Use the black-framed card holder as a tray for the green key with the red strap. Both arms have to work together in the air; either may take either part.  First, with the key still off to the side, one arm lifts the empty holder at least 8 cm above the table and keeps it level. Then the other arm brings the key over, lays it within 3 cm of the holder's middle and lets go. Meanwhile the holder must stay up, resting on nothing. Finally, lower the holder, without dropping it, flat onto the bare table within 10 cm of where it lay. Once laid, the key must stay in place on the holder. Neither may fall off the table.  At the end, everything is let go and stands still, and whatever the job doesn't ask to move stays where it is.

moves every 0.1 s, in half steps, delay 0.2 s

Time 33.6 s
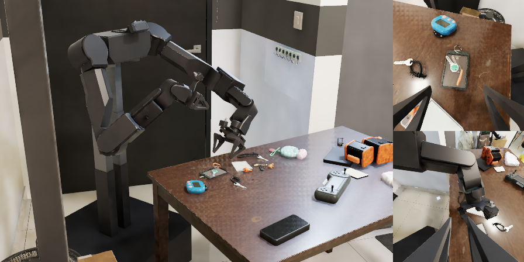C521 R507643702576554536544500410026e412667665 L522690686451571449427500569086e528626774

hold
hold
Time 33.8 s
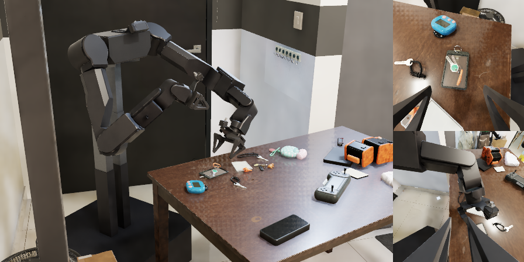C521 R507643702576554536544500410026e412667665 L522690686451571449427500569086e528626774

hold
hold
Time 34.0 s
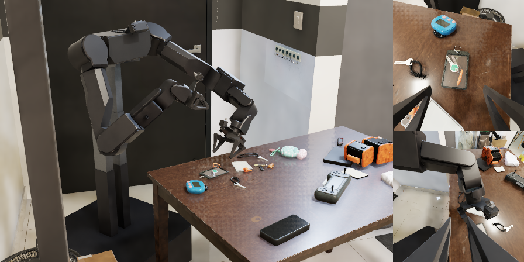C521 R507643702576554536544500410026e412667665 L522690686451571449427500569086e528626774

hold
hold
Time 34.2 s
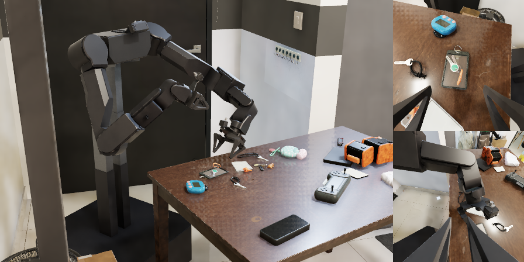C521 R507643702576554536544500410026e412667665 L522690686451571449427500569086e528626774

hold
hold
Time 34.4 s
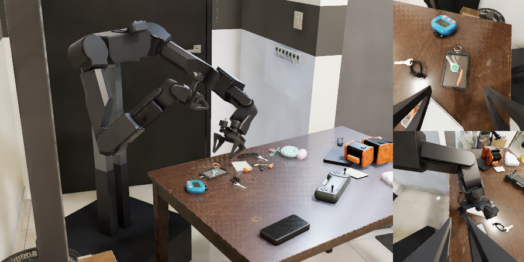C521 R507643702576554536544500410026e412667665 L522690686451571449427500569086e528626774

done
